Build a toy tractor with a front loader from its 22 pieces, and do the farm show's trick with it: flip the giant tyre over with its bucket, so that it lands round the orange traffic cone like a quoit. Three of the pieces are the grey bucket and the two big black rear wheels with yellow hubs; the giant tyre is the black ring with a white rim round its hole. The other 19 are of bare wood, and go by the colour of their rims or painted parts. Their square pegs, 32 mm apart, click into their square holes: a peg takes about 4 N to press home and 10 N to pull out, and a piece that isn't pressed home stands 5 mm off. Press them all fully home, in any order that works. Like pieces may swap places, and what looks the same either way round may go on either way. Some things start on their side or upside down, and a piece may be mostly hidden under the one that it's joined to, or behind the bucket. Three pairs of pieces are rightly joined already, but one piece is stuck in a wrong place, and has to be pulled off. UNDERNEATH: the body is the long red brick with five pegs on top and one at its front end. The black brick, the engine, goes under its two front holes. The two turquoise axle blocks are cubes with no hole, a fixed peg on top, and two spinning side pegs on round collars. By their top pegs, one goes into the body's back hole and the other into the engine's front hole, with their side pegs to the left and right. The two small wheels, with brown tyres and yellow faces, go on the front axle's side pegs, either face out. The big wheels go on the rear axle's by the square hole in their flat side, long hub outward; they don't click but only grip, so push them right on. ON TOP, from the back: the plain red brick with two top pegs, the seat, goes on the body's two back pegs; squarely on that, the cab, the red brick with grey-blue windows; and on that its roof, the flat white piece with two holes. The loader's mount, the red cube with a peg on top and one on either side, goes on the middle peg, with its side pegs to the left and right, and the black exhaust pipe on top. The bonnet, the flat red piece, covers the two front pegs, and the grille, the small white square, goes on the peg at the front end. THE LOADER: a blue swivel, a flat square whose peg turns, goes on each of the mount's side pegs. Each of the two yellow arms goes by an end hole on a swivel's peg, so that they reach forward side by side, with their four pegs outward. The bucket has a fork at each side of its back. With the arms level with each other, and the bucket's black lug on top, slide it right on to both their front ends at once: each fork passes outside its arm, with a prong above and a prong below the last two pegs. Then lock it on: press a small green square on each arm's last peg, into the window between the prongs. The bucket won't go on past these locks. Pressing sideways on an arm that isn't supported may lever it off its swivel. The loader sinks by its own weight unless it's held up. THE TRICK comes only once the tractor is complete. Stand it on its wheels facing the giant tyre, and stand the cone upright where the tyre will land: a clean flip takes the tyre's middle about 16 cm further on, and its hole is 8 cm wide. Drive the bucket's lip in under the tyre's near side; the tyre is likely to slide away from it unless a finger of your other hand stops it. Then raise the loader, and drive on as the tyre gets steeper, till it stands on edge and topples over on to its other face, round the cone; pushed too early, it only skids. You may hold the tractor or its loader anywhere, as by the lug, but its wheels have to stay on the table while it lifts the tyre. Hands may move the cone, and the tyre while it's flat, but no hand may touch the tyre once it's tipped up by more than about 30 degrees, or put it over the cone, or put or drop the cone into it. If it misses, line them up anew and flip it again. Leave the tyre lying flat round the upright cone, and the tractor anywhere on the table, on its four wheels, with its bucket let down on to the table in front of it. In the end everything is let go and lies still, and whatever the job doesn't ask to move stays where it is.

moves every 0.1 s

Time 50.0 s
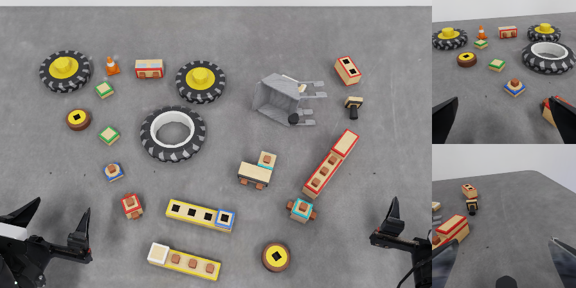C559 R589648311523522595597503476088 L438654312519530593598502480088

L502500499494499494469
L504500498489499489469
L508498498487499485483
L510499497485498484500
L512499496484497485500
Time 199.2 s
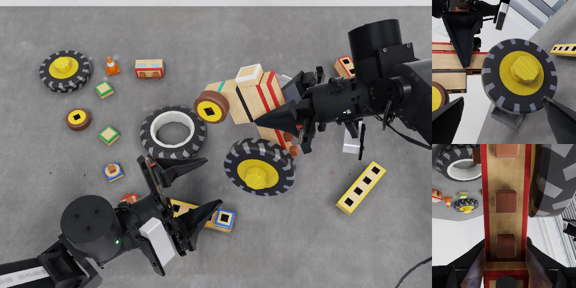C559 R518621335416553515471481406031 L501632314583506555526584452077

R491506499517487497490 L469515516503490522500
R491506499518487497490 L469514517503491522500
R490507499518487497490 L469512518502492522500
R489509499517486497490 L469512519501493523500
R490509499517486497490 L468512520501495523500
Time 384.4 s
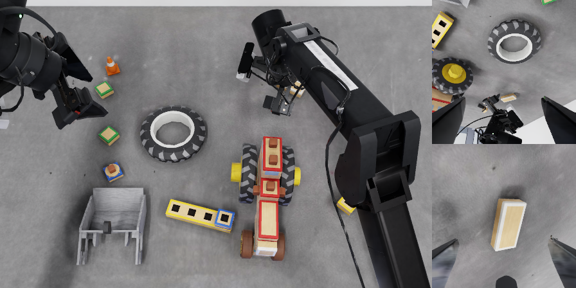C559 R545668392527586543519452586088 L458618341546586522454501589074

R499497501484444471500
R499497501484444471500
R499498500484443471500
R499497500484443471500
R499496501484443471500
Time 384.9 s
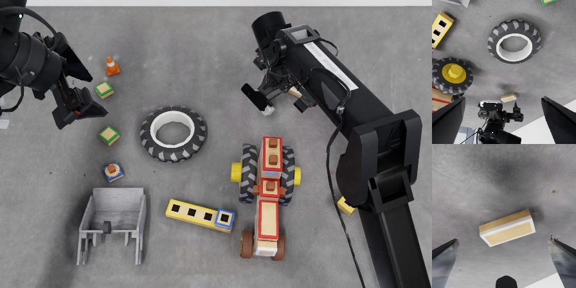C559 R545669392527586543429488569088 L458618341546586522454501589074

R499499502490464482500
R500502503495484493500
R501501502498495499500
R500502500
R500503499
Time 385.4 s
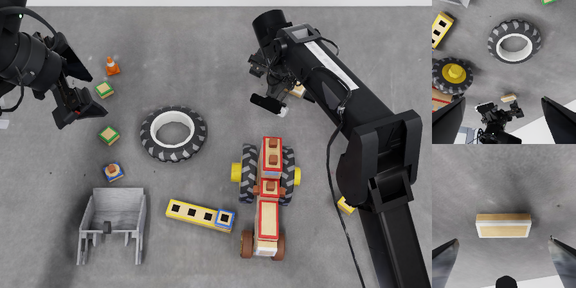C559 R545668393526586544414499552088 L458618341546586522454501589074

R500503498
R499503498
R499502499
hold
hold
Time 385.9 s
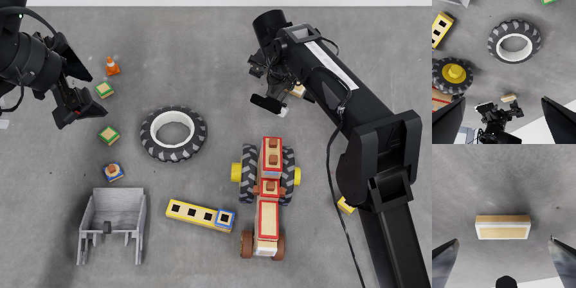C559 R545668393525586544414499551088 L458618341546586522454501589074

hold
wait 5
R503506503
R505510505501500499500
R505510505
R503507506
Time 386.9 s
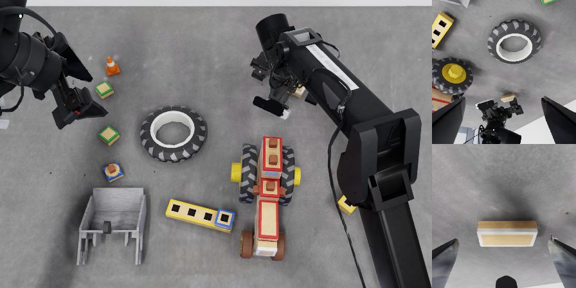C559 R547672393526586543414500551088 L458618341546586522454501589074

R503506506
R502506505
R502506505
R502506505
R503506505
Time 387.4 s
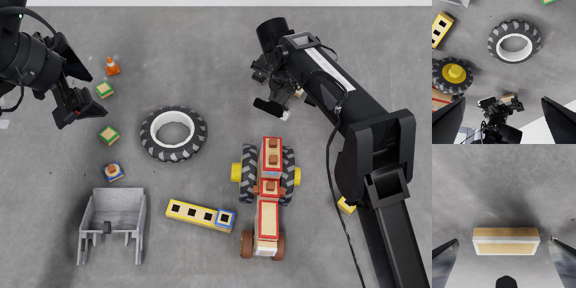C559 R548675395526586543414500551088 L458618341546586522454501589074

R502503504
R500501502501500500460
R500499502501500500460
R499499501501500500460
R500499501500500500460
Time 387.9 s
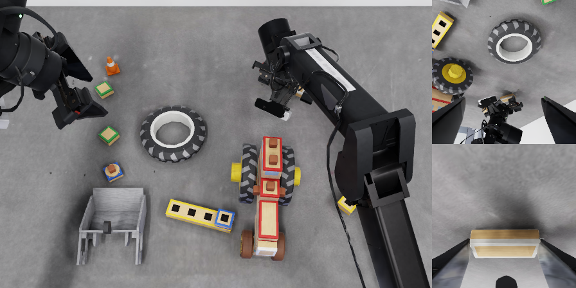C559 R548676396526586544414500551063 L458618341546586522454501589074

R500499501500500500460
R500500500500500500460
hold
hold
hold
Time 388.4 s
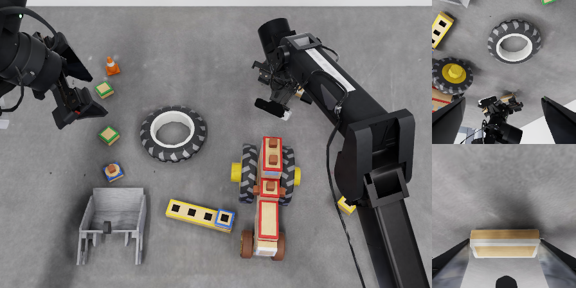C559 R548676396526586544414500551063 L458618341546586522454501589074

hold
R500493500
R500487499
R498475492498502505490
R496466485497503510490
R493458474497504515490
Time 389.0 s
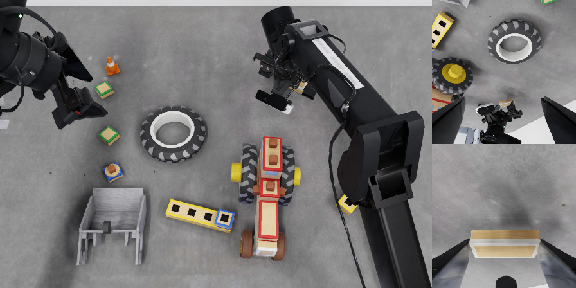C559 R547667392520589541415495552063 L458618341546586522454501589074

R490457466496505517490
R488462461495506517490
R487466459494506516490
R486467457494506516490
R485467456494506516490
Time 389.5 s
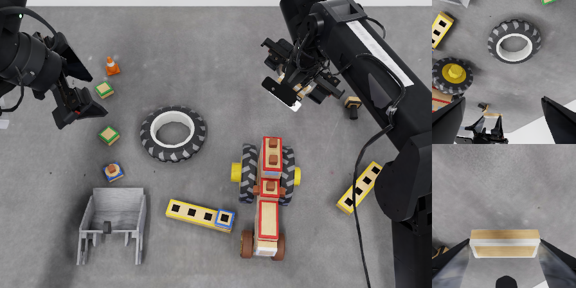C559 R542649374500594533423479561063 L458618341546586522454501589074

R485468455493507516490
R484470454492507516490
R485474457492506514490
R487477462492506513490
R489481467493505511490
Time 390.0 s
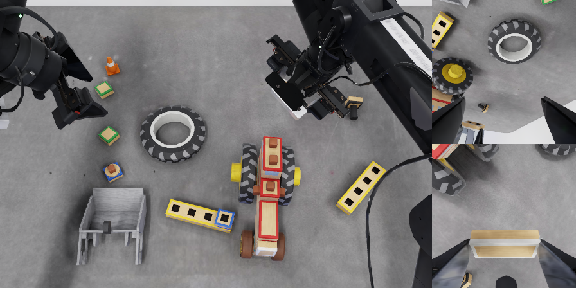C559 R536636356483595524435470570063 L458618341546586522454501589074

R489482466493505511490
R488481465492505512490
R488481466493505511490
R489484465492506512490
R488485464491506512490
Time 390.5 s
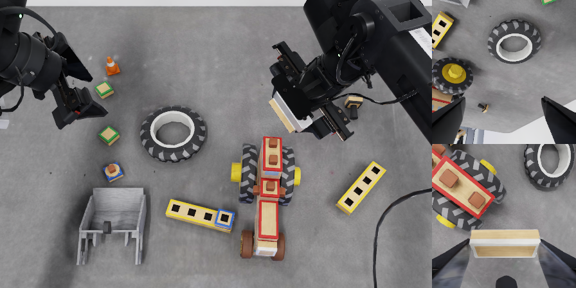C559 R531629342470594517444468577063 L458618341546586522454501589074

R490487470492505511490
R493491483486525510490
R497495493480545509490
R498497497476556509490
R498498497475559510490
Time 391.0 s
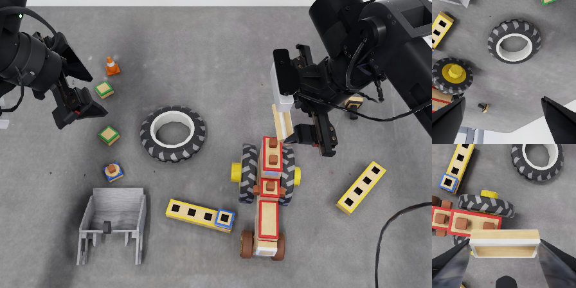C559 R529626335463592512500487599063 L458618341546586522454501589074

R498498498475560510490
R498498498475560510490
R498497499475560510490
R499497499475560510490
R499498499475560509490
